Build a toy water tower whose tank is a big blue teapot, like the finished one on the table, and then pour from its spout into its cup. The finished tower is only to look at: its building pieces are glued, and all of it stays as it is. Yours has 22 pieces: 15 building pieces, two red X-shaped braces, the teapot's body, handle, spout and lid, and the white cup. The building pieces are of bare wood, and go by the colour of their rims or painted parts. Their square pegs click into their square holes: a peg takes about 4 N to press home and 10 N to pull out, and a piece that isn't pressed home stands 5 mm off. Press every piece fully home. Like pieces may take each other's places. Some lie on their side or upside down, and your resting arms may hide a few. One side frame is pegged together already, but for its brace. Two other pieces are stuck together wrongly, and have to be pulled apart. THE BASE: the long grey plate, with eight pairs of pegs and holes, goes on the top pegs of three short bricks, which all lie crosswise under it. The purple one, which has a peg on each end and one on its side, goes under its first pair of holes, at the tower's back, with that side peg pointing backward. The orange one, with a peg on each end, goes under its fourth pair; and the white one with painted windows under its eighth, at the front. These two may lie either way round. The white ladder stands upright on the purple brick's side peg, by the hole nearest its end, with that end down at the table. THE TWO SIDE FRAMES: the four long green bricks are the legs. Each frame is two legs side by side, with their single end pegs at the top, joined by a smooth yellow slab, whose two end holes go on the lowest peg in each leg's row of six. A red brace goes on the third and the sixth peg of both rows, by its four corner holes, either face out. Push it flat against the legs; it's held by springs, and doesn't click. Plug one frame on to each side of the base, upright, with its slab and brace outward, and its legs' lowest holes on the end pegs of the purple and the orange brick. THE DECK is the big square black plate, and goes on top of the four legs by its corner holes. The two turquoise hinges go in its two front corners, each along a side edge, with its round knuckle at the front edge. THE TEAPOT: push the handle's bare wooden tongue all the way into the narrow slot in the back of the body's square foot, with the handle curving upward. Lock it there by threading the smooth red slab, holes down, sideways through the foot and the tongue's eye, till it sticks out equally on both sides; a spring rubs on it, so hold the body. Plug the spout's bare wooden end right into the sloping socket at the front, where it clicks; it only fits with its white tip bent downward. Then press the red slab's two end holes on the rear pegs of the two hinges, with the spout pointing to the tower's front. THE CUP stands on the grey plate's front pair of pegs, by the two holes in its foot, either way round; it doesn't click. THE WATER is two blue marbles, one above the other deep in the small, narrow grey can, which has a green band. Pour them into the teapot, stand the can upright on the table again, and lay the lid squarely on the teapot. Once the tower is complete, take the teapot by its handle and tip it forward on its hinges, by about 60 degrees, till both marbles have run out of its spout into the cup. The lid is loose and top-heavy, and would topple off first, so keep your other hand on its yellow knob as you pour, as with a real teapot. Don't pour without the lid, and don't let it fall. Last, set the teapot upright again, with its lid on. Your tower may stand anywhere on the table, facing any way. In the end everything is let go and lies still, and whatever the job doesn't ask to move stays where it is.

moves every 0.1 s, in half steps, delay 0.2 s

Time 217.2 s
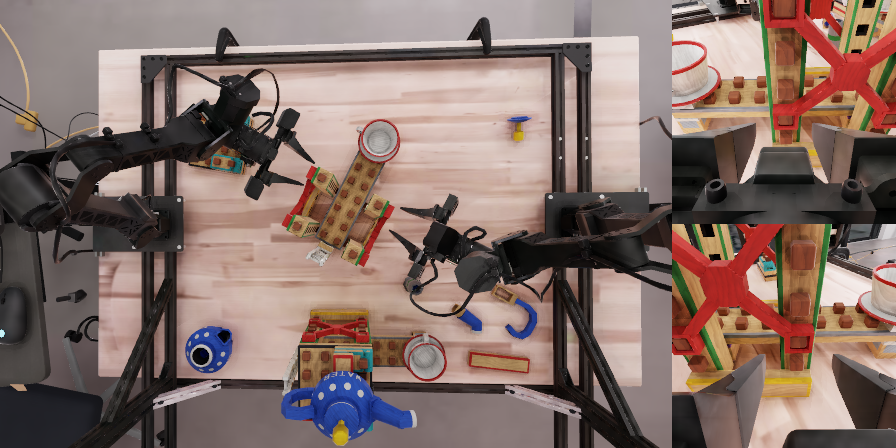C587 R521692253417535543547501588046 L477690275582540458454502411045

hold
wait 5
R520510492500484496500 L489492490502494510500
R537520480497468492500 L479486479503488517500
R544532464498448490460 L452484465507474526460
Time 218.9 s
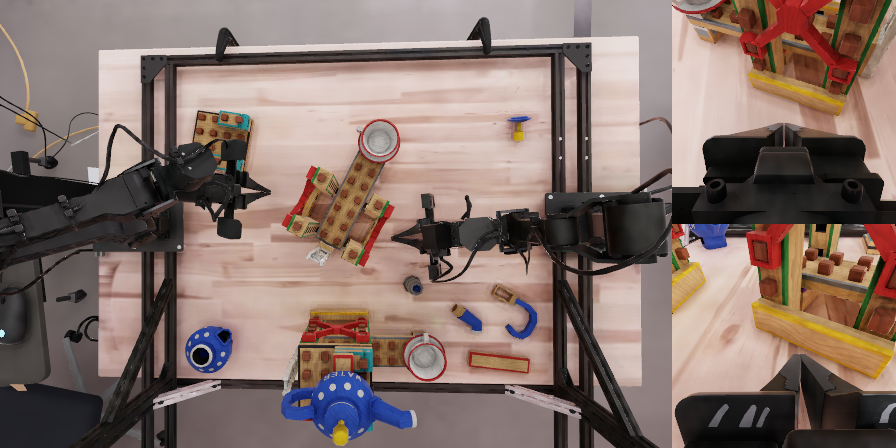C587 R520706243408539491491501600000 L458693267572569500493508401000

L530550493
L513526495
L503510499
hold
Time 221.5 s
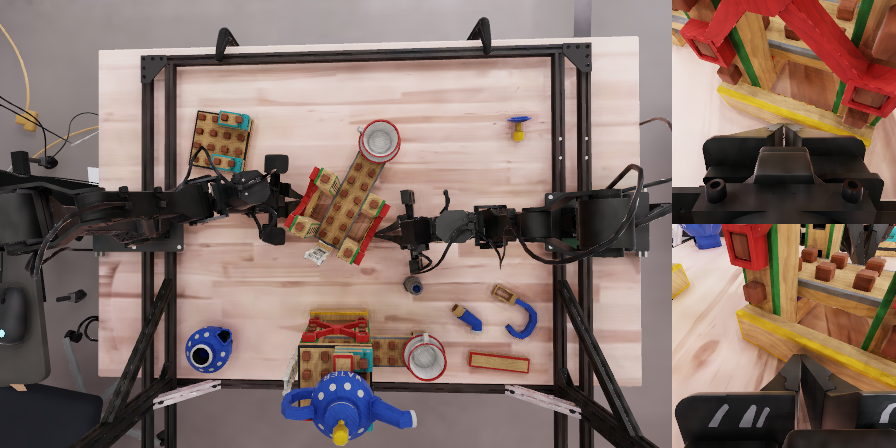C587 R511708245408539490489501599000 L474708264573569503493512401000

R494494508 L509490495
R494492508 L510492494
R494492508 L510492494
R494492508 L509490495
R494492508 L509492495
R494494508 L510492494
R494494508 L511490496
R494494508 L509492495
R494494508 L509492495
R494492508 L509492495
R494492508 L510490494
R496494505 L505492498
R499496502502502501500 L503496499
R510498498501500498500 L492496503500500500500
R517494493 L483494507
R536478491499498497500 L469474509499498502500
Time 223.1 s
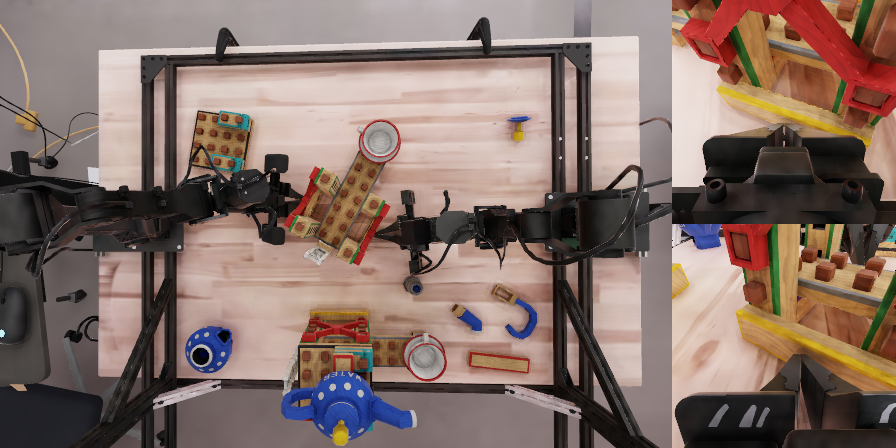C587 R511708245408539491490501600000 L474708264573568502492511401000

R549462486 L454460513
R551464492 L454456511
R544470493 L458466504
R524484496 L478478500
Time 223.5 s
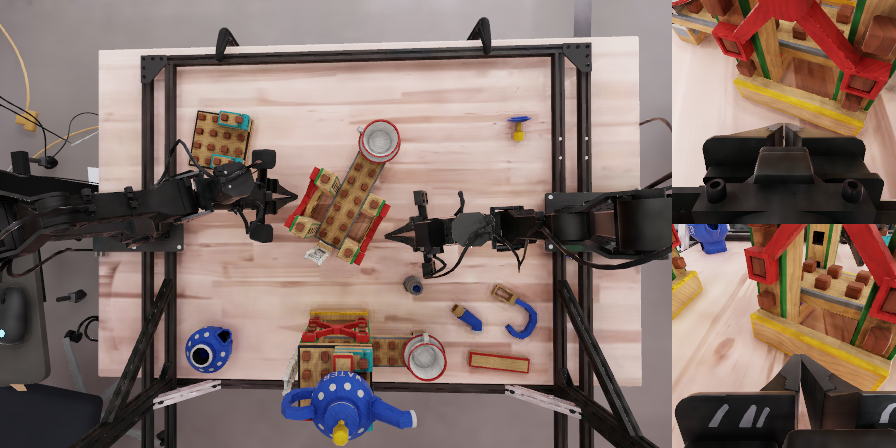C587 R518702243409539490490501599000 L468702265573568502493510401000

R510494498 L488494501
hold
hold
hold
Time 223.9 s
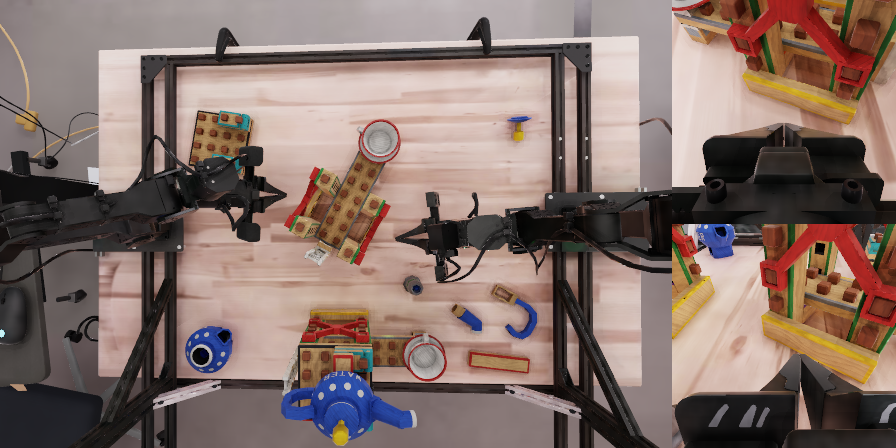C587 R522699243409539490490501599000 L464699266573568502493510401000

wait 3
R497490512501498498540 L499500515512508512540
R494478522504496497540 L498498530523516522540
R503452539504492491540 L483490556534534539540
R511428550505488489540 L467488575541548553528
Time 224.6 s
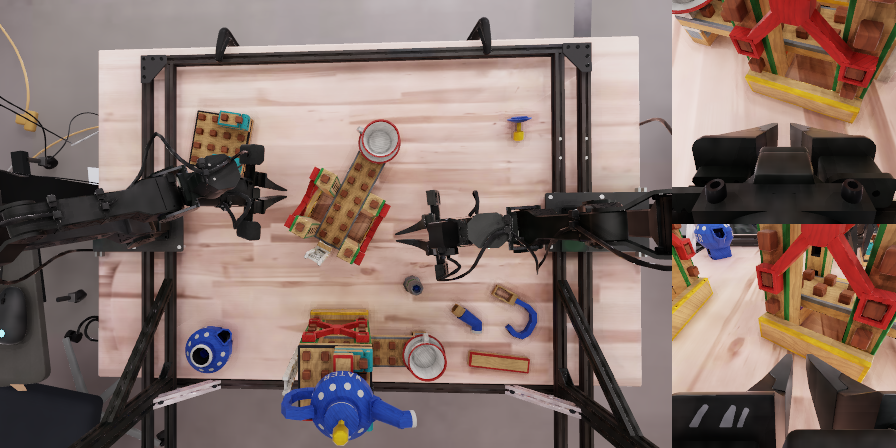C587 R522698244409540490490501599019 L464698267570571503489514402019

R518412554503484490538 L451470576536564558515
R522404546501482494524 L438464568525570557506
R496388545501478498509 L425466557511576550500
R471380546499474502500 L419478547501580547500
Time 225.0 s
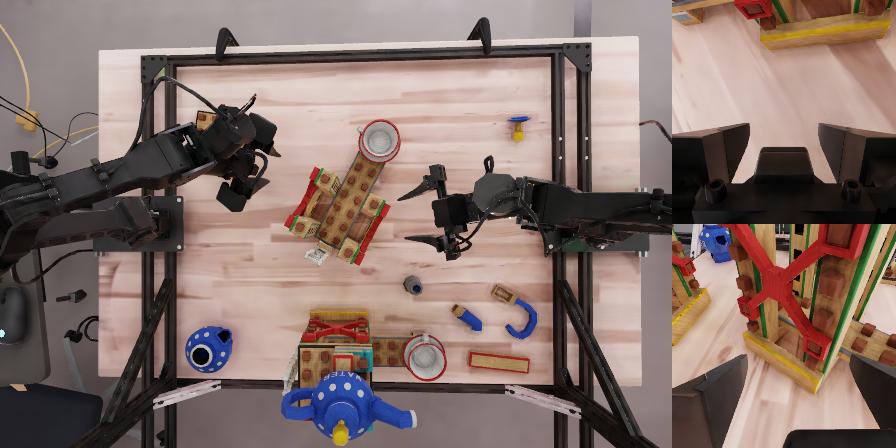C587 R524683254413546484481499598075 L456694281543590502448526419056

R465384540497474505500 L417500542486580538500
R473400538496478505500 L422520537476582531500
R484438523496486503500 L420526532464580518500
R492470512499494502500 L421522526456582507500
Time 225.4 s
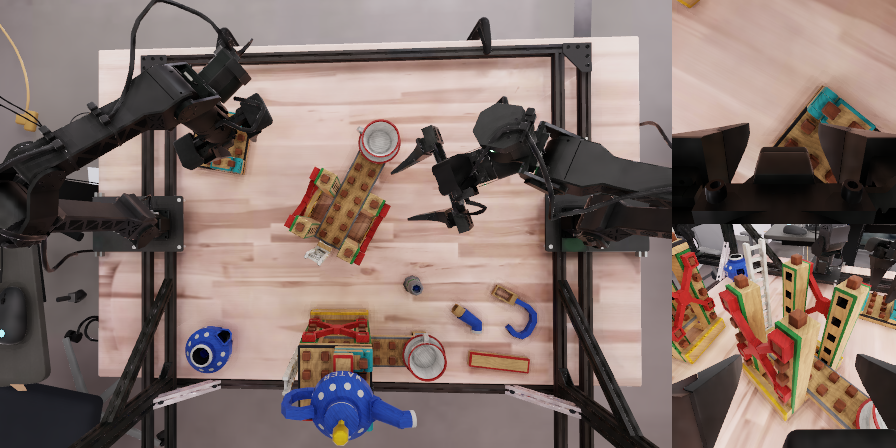C587 R519661263416544469466500594079 L440692291511598483409504460056

R497494501 L433514518459564498500
L448508510463550493500
L471504506478526496500
L487502503490512497500
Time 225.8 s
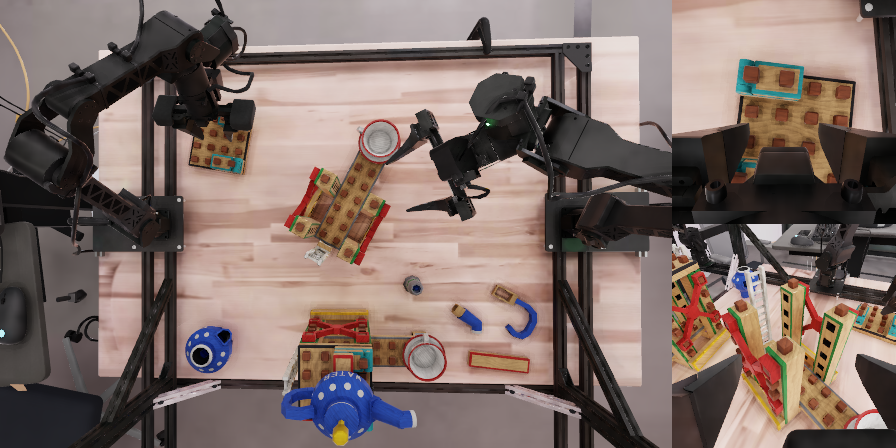C587 R518655266417543465462501592079 L426696296493590456400497509056

hold
hold
hold
hold
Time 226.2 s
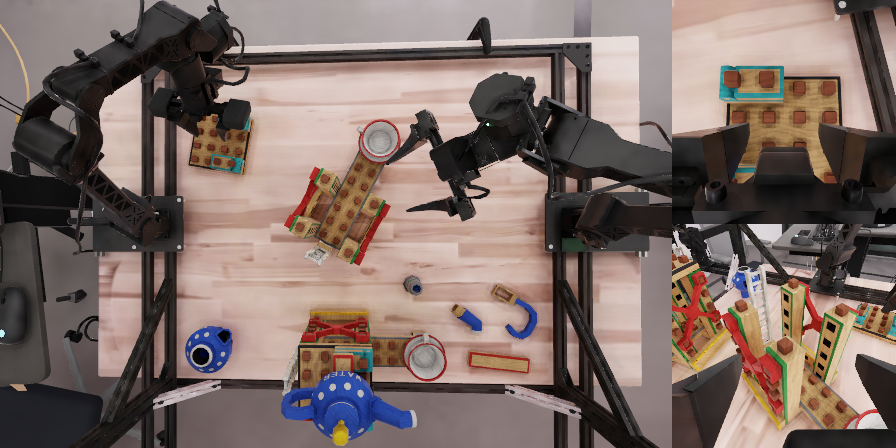C587 R518655265417543465462501592079 L423696296492587451402500517056

L498518495
L498534490
L498550486
L497556483
L498540486
L499522493
